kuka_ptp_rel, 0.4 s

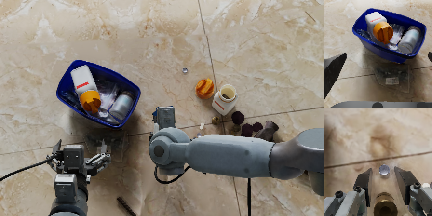R joints -19 79 -66 65 113 -5 55, 450 4 13, 33 -2 -94, -9 -100 -1, 32. L joints 91 -70 -26 -114 -17 29 -5, 423 213 213, 80 -12 -59, -14 -99 1, 101. Camera 104 67 1436, 29 -5 -96, -15 -99 0

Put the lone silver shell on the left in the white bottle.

R: PTP_REL {A1 0.05, A2 0.07, A3 0.16, A4 -0.27, A5 0.28, A6 -0.47, A7 -0.13}
R: GRIP(8.1)
